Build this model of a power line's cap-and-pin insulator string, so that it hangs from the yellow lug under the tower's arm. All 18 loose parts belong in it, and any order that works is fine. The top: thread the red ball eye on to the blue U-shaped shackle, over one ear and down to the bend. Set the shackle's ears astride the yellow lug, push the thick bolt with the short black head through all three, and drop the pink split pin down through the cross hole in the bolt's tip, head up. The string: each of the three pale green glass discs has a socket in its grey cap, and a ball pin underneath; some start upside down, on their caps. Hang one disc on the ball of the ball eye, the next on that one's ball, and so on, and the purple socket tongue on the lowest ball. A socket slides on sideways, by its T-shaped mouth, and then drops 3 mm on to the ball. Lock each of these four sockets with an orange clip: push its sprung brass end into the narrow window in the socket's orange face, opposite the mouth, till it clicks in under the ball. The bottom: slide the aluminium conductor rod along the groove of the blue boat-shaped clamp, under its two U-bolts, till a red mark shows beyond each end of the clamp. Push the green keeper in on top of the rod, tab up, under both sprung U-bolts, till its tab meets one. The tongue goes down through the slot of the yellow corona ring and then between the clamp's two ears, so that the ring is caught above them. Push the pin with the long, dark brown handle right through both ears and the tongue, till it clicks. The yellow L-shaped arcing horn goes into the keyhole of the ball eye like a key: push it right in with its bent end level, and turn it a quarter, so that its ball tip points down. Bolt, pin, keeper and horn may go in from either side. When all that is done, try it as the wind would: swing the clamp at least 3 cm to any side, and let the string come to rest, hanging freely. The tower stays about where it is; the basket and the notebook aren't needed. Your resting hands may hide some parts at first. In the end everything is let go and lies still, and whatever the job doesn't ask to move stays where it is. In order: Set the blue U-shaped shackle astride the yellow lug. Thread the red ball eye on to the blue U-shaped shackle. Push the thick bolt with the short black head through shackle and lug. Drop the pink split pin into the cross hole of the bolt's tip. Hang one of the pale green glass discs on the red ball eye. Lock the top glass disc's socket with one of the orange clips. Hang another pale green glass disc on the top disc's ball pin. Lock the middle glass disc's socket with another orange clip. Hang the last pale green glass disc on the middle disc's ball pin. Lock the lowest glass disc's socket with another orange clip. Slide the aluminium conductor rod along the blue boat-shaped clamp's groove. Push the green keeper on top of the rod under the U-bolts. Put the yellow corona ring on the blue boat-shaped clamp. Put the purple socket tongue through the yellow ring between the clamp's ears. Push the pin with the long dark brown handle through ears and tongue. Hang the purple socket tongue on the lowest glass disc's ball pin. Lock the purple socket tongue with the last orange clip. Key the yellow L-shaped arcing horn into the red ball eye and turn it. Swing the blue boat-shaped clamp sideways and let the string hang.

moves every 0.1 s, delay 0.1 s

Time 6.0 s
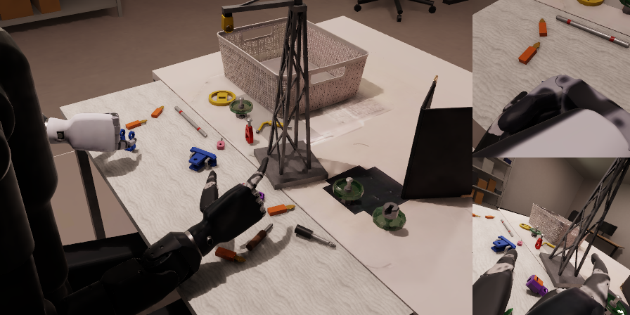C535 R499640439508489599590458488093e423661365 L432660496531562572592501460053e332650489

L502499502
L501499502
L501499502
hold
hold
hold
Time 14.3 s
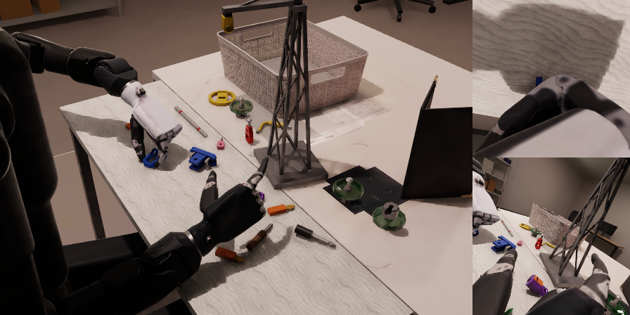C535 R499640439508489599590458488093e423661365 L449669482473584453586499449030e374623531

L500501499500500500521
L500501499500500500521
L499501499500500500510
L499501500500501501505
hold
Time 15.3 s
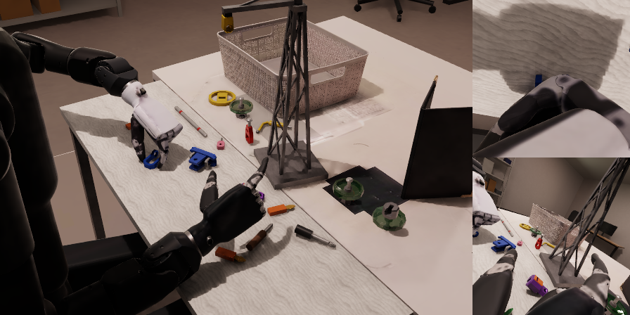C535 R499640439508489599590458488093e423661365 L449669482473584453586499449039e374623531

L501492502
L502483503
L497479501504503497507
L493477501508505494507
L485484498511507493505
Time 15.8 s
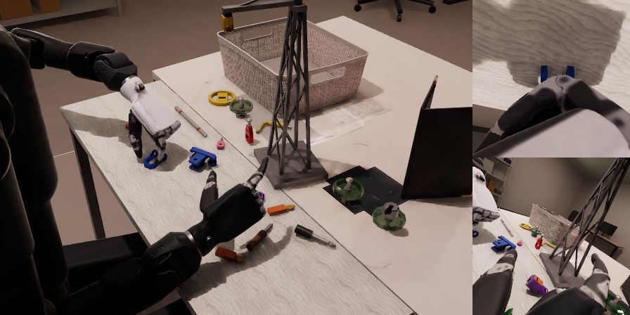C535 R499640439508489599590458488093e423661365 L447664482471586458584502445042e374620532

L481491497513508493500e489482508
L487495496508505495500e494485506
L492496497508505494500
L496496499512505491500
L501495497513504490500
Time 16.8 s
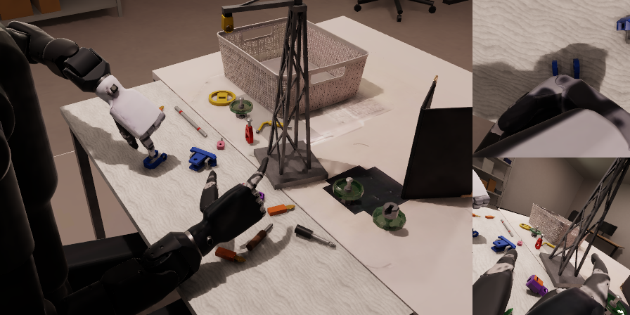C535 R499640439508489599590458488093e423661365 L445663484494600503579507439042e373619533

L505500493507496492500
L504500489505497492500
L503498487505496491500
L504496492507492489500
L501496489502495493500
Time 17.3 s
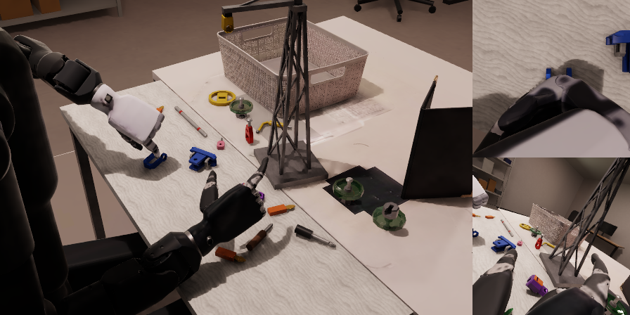C535 R499640439508489599590458488093e423661365 L449662485508597521586504449042e374627529

L498500487497500498500e498513491
L500498494e497506496
L501497497
L501497497
L501497497
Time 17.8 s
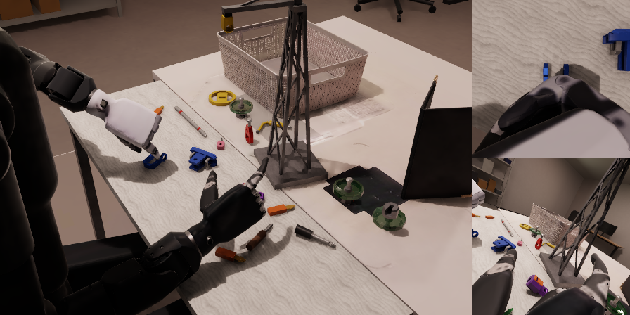C535 R499640439508489599590458488093e423661365 L448663482509598520586503449042e374631526

L501498498
L501498498
hold
hold
hold
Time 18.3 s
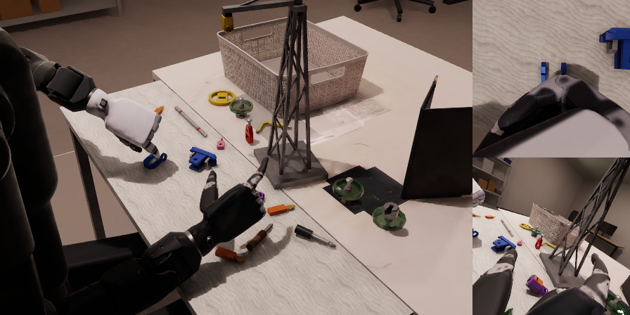C535 R499640439508489599590458488093e423661365 L448662482510598519586501449042e374632526

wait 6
L501506502500501500500
L501511503500502499500
L500513505
L498513505
L499511503500500501500
L499510502
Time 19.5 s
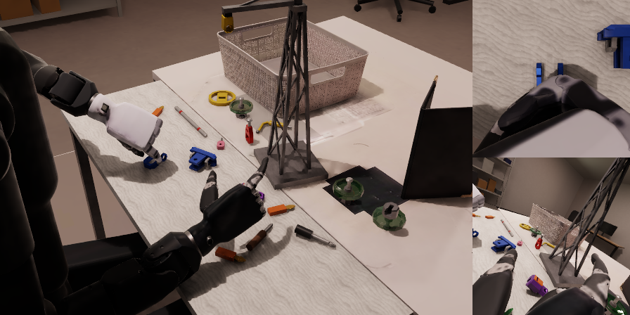C535 R499640439508489599590458488093e423661365 L449665481512598517585499447042e372632525

L500509503
L499509502e494506496
L499507502501500500490e495506496
L499505502500500500490
L500503502500499500490
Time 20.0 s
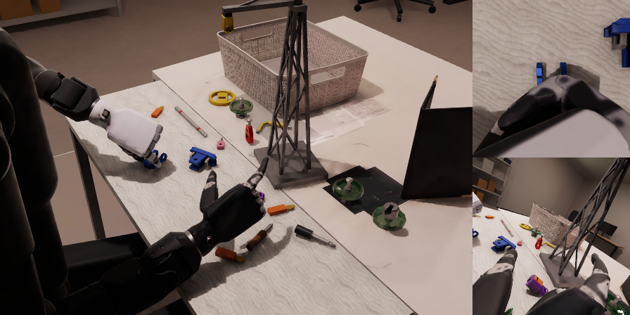C535 R499640439508489599590458488093e423661365 L449669481511598517584500446040e370634524

L501502502501499500493
L501502502501499500487
L500501502500499500490
L500501502500499500493
L500502502501499501493
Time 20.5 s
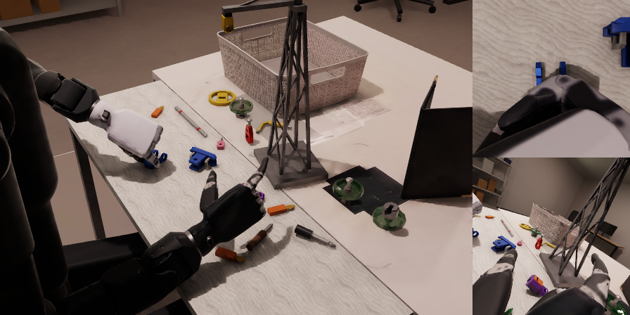C535 R499640439508489599590458488093e423661365 L449669481512598517584499446031e369634524

L500502502501500501493
L500501502
L500501502
L500501502
hold
hold
L500501501500500500504
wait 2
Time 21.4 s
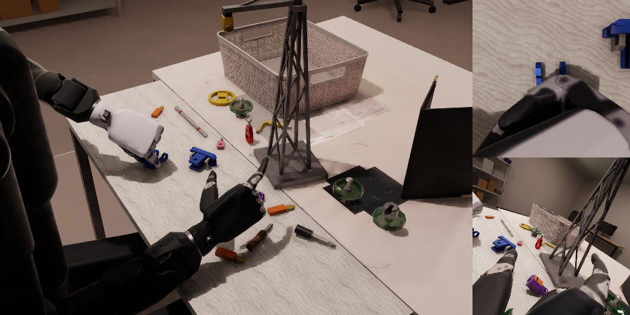C535 R499640439508489599590458488093e423661365 L449669482512598517584499446031e370634524

hold
R497491511498496498460 L500496501
R493482523495491495460 L500491501
R492477526495490493480 L500489501
R493474525495490493500 L501487499
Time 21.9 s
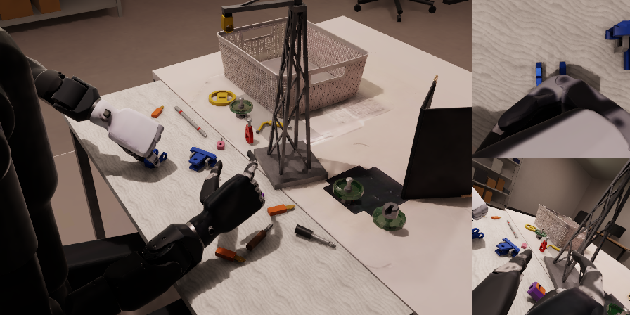C535 R498637444501493600589455496053e426661366 L449669482510598517585501447031e370633524

R492474527495490493500 L502484498
R491473527495490493500 L502483498
R489472526494489492500e533494504 L502487498
R487471525493489492500e535493505 L502492498
R488472521494490492500 L502495498
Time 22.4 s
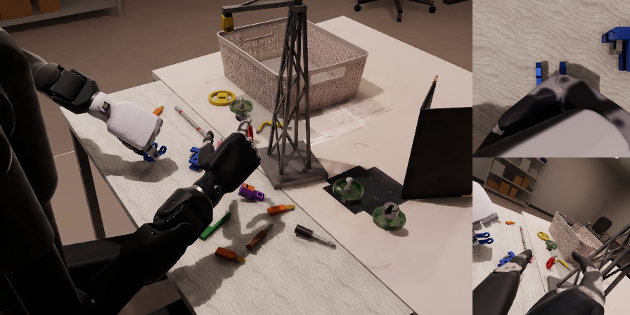C535 R492627457483504598584448516053e438660369 L449665483510598518584502446031e371632526

R487471520494490491500 L501495497
R484471520493490491500 L501496497
R485472517494491492500 L501496497
R483471516494491491500 L501497498
R480472517492490490500 L501497499
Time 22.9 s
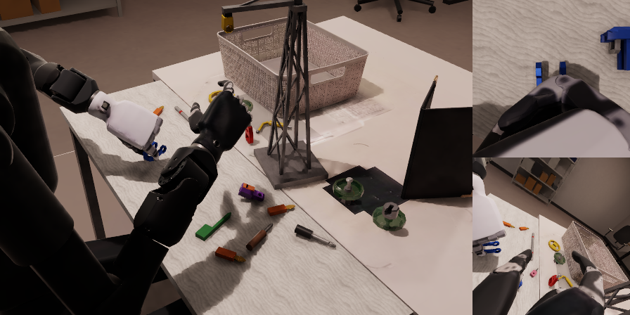C535 R485616466468518593574443536053e452656373 L449664482510598518584501446031e372631526

R482475514494492491500e520489522 L501498499
R482479514493492489500e517488525 Le499504497
R479483517492491489500 Le498504497
R477488520491491486500
R481495519490492484500 L498502499
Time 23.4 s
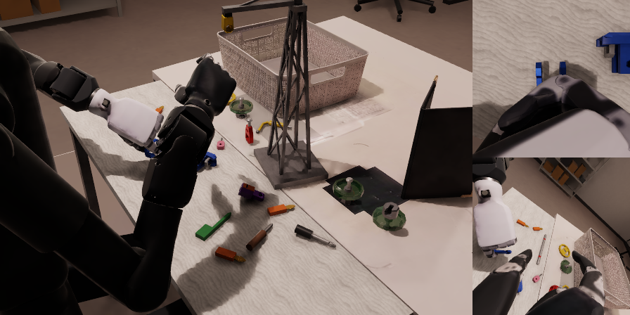C535 R475609473459538583557439556053e462650382 L450663483512598518585499447031e371632526

R486502517489493484500e511487523 L499502499
R490506515489494484500e505490524
R489508515490495485500
R489510514490495485500
R495512511489496484500
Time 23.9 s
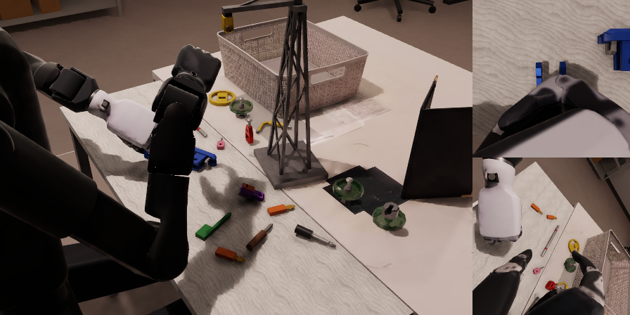C535 R468613481465563569534440572053e468643390 L449664482511598518584500446031e371632525

R499513509489497483500e505491515
R504515507489497482500e502492514
R503515508490497485500
R506517509490499484500
R511518509490500483500
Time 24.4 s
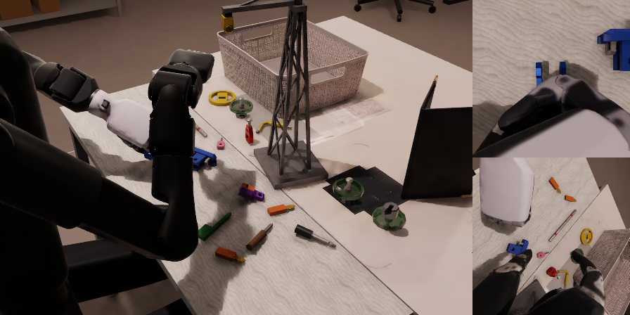C535 R469622485486584553513449585053e472638395 L449663482511598517584500446031e371632525

R514521512490500483500
R517523515491501482500
R517525518493500482500
R517525519493500483500
R513518514495500489500
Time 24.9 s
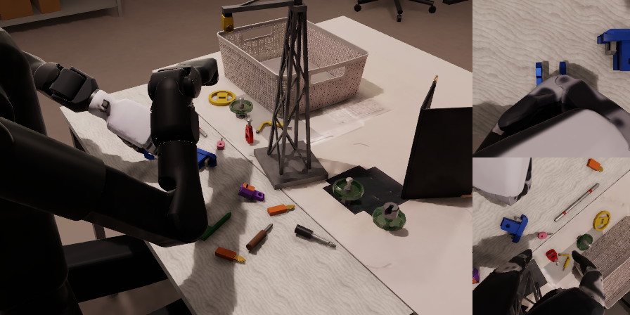C535 R476633491511591541501459591053e475634398 L449663482511598518584500446031e371632525

R512517514496500489500
R515521517495499484500
R509518512496499489500
R510516511496498489500
R516518514495498484500
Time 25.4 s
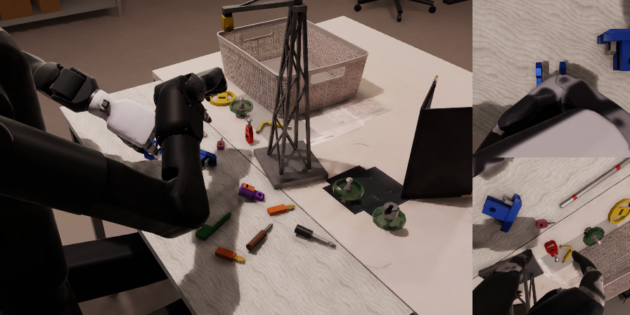C535 R483643498530589534493467594053e476631401 L449663482511598518584500446031e371632525

R519522513493497482500
R518520513494496482500
R519516511494496482500
R518515508494496483500
R511507506496497489500
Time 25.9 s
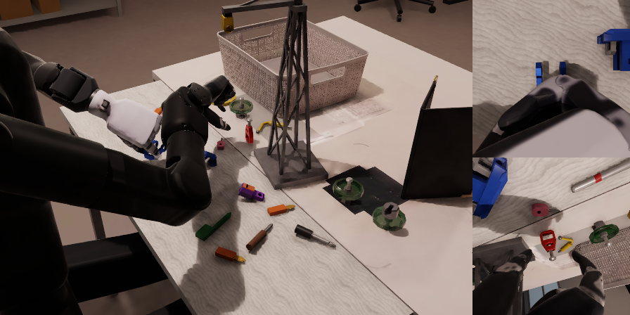C535 R493654503557578528478481596052e477627405 L449663482511598518584500446031e371632525

R511505504496497490500 Le498504497
R512504505497496488500 Le498504497
R512505504496496489500e506487506
R507503503497498494500e506489504
R508498503499499494500
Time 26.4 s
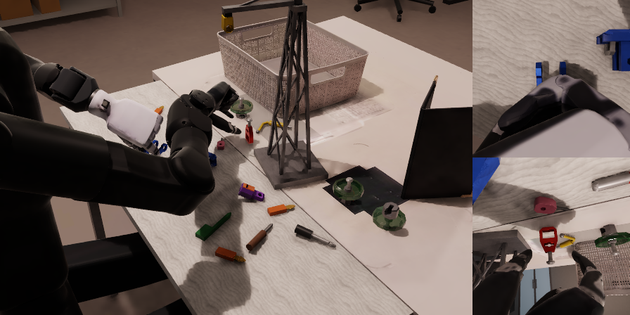C535 R497658504566570527471491595052e478624407 L450663482512598518584500446031e371633525

R509498503499499494500
R508502502498498494500
R508502502498498494500
R508502502498498494500
R507502502498498494500
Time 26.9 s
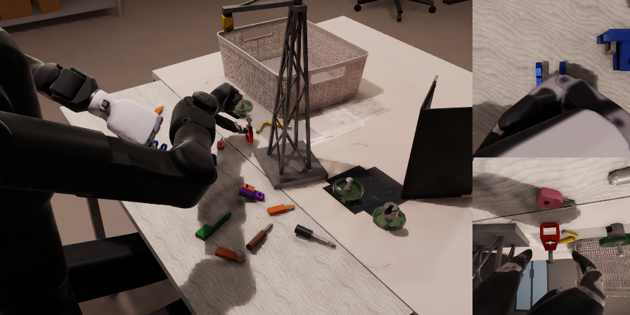C535 R501658505572564526468496595052e479622409 L449663482511598518584500446031e371633525

R504500502499499496500
R501499502
R499498502
R499499501
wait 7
R498506503
R496511505500499501500
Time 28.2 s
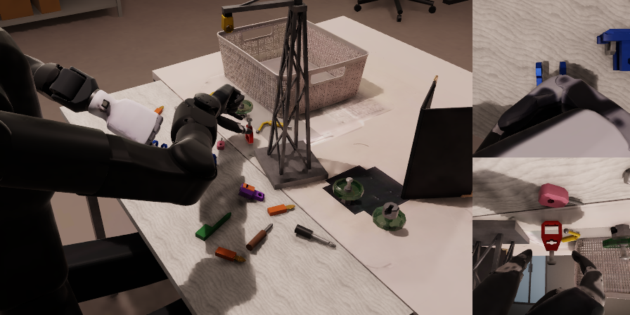C535 R502659506574561526467499594052e478621410 L449663482511598518584500446031e371633525

R495513505
R496509502
R499509501
R501509501
R502510500
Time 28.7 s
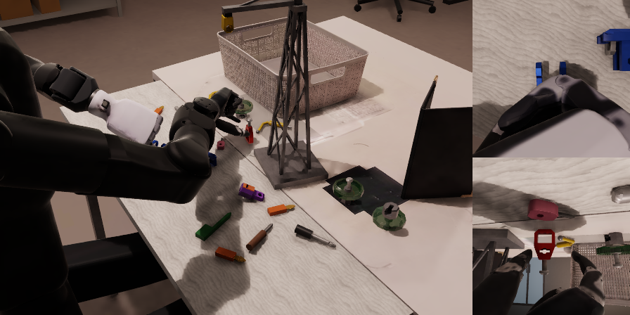C535 R502663508574562527466499594052e476622412 L449663482511598518584500446031e371633525

R501509500
R501509500
R502509500
R501507499
R500505499500500501468
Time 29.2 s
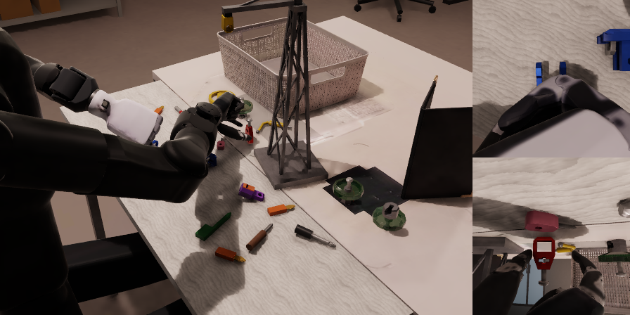C535 R502665508574562527466499594052e475623413 L449663482511598518584500446031e371633525

R499503499500499501468
R500502499500500500488
R500502499
R501502498
R500502499
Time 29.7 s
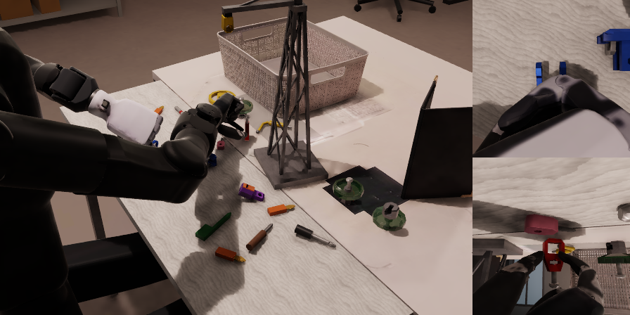C535 R502666508573562528465499594019e475623413 L449663482511598518584500446031e371633525

hold
hold
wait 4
R501497500500500500530
R502495500500500500530
R501495500500500500518
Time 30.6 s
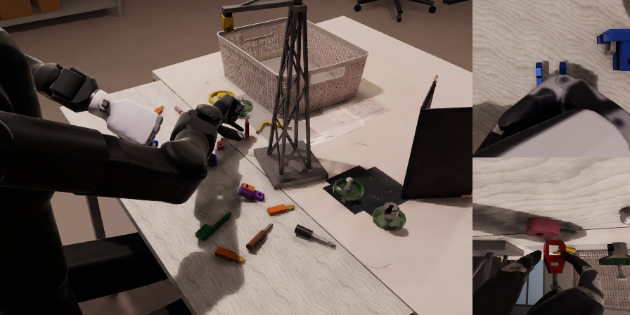C535 R502666508574562527466499594034e475623413 L449663482511598518584500446031e371633525

R500494500500500500506
R499492500
R499491499
R498488499
R497487498
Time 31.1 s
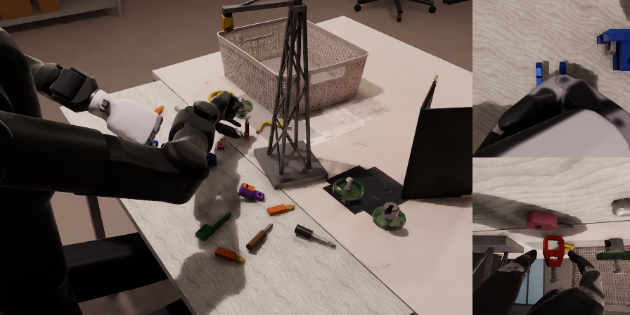C535 R501664508574562527466499594042e476623412 L449663482511598518584500446031e371633525

R497486499
R497486499
R498487499
R498488499
R499492499
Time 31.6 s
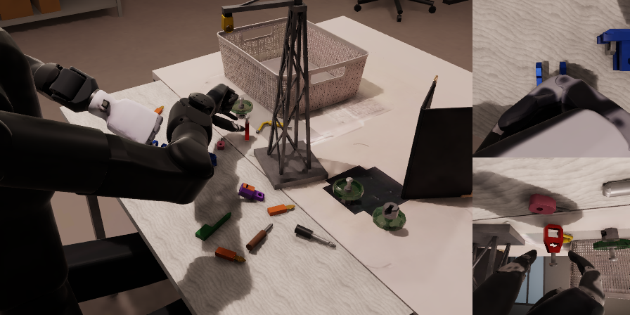C535 R499658507574562527466499594042e478622411 L449663482511598518584500446031e371633525

R500495499
R501497499
R501498500
hold
hold
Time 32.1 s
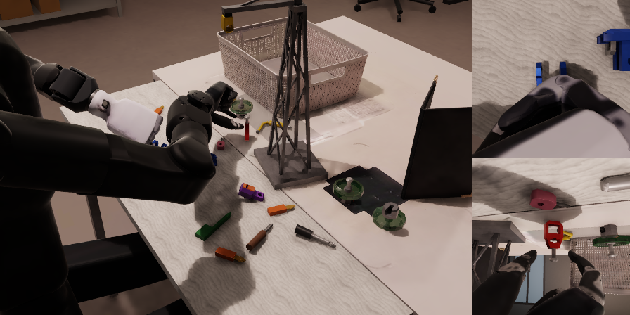C535 R499657507574562528466499594042e478621411 L449663482511598518584500446031e371633525

hold
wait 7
R501508504
R501514508
R501516508
R496509508
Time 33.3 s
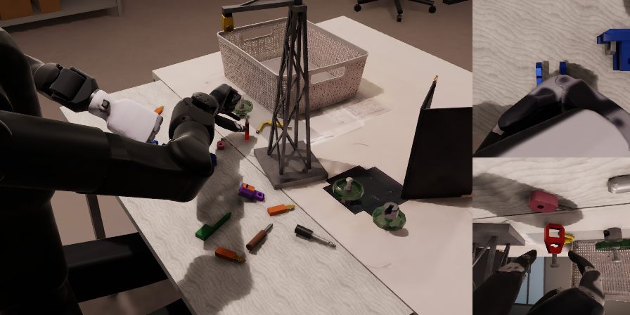C535 R501661508574562527466499594042e477621412 L449663482511598518584500446031e371633525

R496508505
R500508503
R501509502
R501509502
R500509502
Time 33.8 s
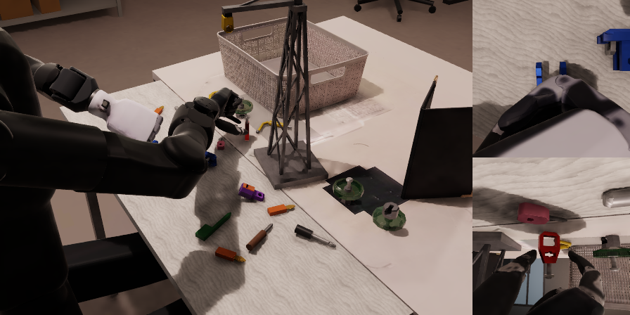C535 R501664510573562527466499594042e475622414 L449663482511598518584500446031e371633525

R500509502
R500508501
R499505501500500500472
R498502501500500500472
R498501501500500500486
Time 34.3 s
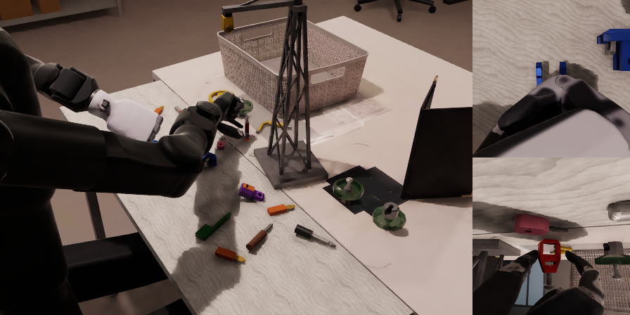C535 R502666510573562527466499594020e473622416 L449663482511598518584500446031e371633525

R498501501
R498501500
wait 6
R499499499500500500511
R498497498500500500511
R495492500500506500520
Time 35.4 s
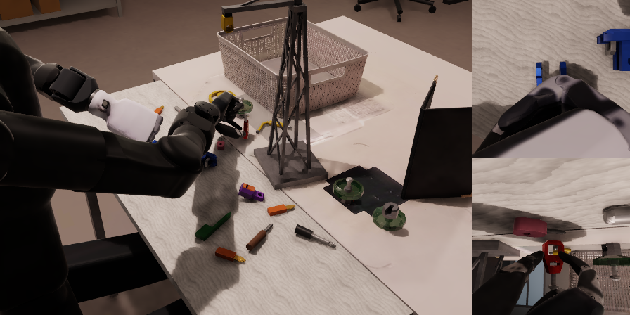C535 R500666511573562527466499594022e472623416 L449663482511598518584500446031e371633525

R494488502500512499519
R495490506501514499516
R493493511502512500509
R495497509501507500506
R495498506
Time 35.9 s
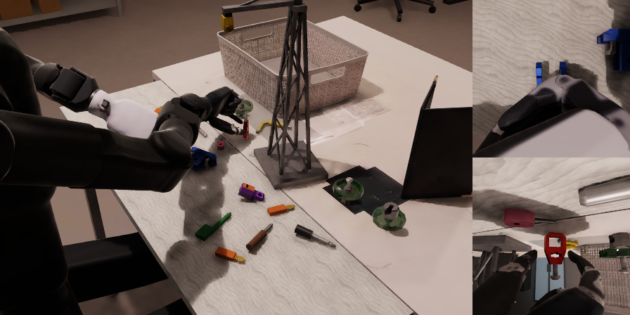C535 R501663511578561511486500599041e468623420 L449663482511598518584500446031e371633525

R497498503
R501498501
R501498501
R501498501
R500498501
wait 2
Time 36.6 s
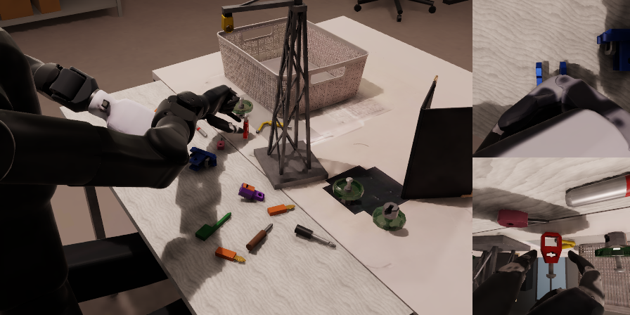C535 R500663512578561511486499599042e467623422 L449663482511598518584500446031e371633525

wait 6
R503503498499499500500
R505506497499498501500
R506507497500497501500
R508508495
R507508495499499500500
R506507497
R506506500
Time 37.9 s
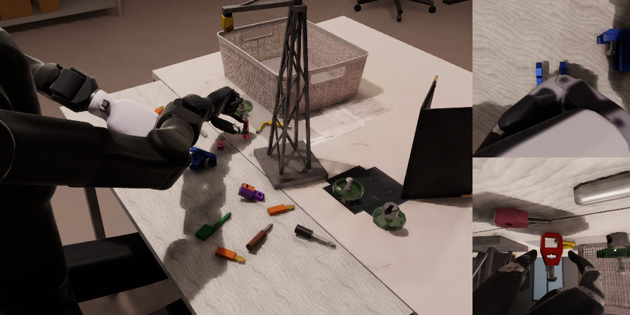C535 R502664511578561514483499599042e468622421 L449663482511598518584500446031e371633525

R504504501
R502502500500499501473
R498500502500499501473
R498501501500499501486
R499501500500500500493
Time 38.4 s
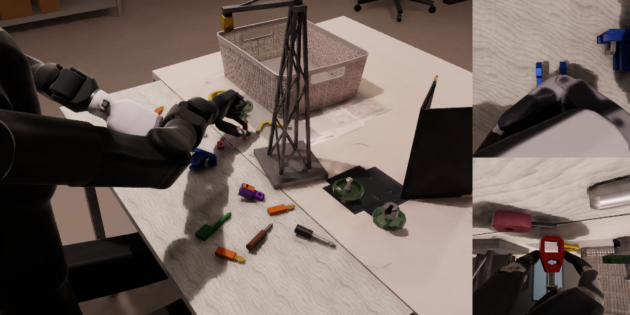C535 R504666511578561514483499599031e468622421 L449663482511598518584500446031e371633525

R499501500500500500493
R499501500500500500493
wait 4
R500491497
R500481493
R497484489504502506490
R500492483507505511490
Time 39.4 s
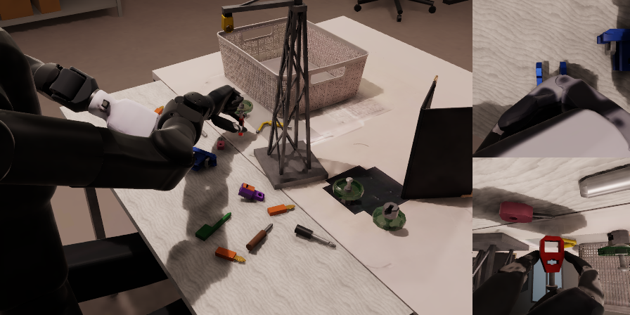C535 R502662511577562515483498598024e470623419 L449663482511598518584500446031e371633525

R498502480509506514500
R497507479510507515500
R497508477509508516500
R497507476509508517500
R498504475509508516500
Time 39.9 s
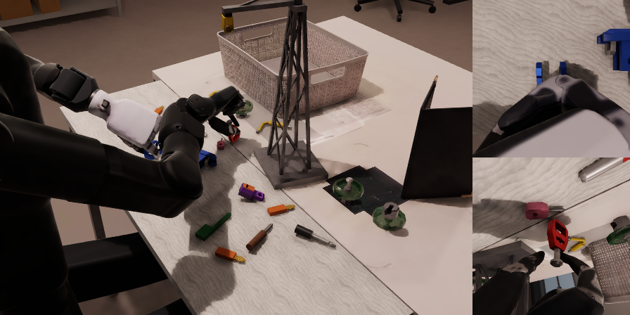C535 R499660503561577519495479598017e473629409 L449663482511598518584500446031e371633525

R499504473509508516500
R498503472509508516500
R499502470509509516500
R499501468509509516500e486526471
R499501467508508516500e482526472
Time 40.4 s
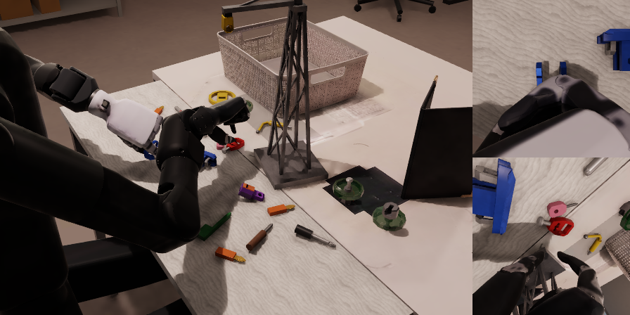C535 R497658493541587527515464592017e472638397 L449663482511598518584500446031e371633525

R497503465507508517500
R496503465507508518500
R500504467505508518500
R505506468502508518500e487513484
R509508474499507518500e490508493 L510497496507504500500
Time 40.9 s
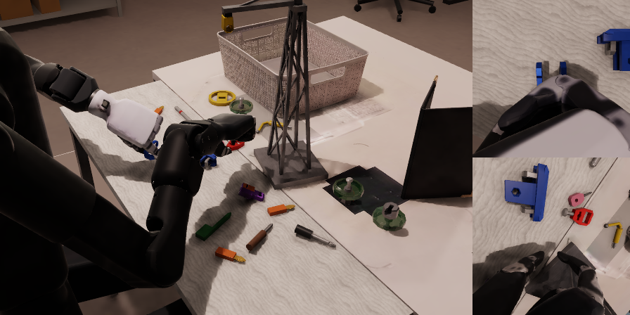C535 R497657476516593533541463584017e466646386 L449663482511598518584500446031e374633524

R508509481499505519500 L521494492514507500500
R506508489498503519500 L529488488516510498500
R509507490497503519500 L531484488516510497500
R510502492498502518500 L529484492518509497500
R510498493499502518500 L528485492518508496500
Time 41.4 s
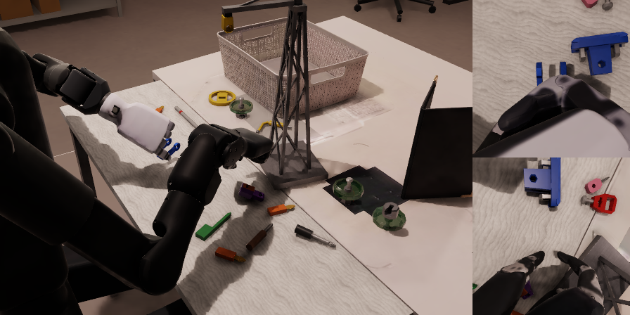C535 R499661470484594531555482582017e467646386 L459660480515590541577515438031e389633522

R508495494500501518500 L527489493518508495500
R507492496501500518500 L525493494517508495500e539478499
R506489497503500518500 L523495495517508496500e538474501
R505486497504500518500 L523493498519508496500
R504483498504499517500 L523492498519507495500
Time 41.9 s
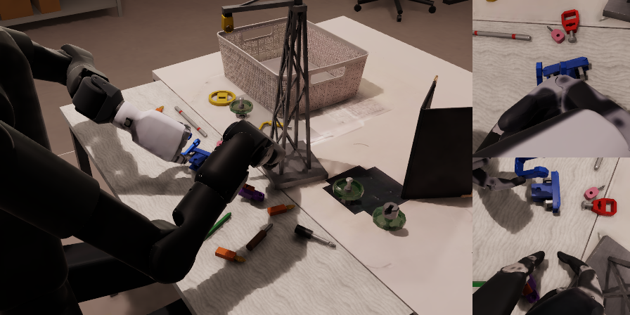C535 R501657469453582534558499581017e472641388 L471657478527573562571529436031e406627520

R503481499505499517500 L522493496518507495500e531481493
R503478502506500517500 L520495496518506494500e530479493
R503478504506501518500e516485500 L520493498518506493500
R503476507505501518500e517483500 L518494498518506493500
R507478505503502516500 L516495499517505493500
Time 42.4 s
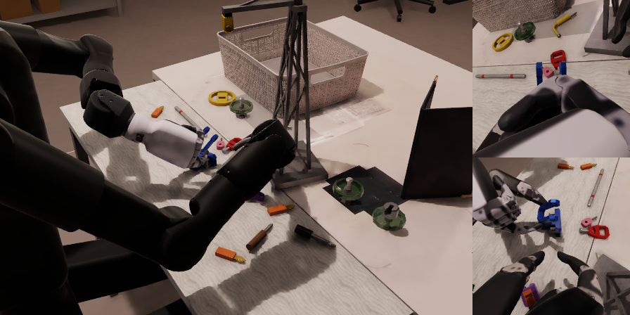C535 R499647470429558541555509583017e477636390 L480654477541548577568540439031e417620517

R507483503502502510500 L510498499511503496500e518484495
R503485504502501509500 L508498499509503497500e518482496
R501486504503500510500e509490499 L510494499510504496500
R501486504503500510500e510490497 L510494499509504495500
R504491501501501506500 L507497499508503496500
